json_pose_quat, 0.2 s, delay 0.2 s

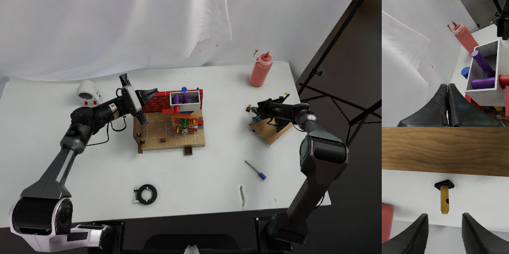R 487 -301 66, 55 42 -72, -60 80 1, 34. L 413 103 316, 59 -77 -26, -71 -33 -63, 0. Camera -7 -10 940, 42 0 -91, -3 -100 -1
{"right": {"position": [0.487, -0.301, 0.066], "rotation": [0.353, -0.293, 0.880, 0.124], "gripper": 0.034}, "left": {"position": [0.413, 0.103, 0.316], "rotation": [0.065, 0.545, -0.576, 0.606], "gripper": 0.000}}

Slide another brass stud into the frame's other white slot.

{"left": {"position": [0.418, 0.106, 0.242], "rotation": [0.084, 0.586, -0.586, 0.554]}}
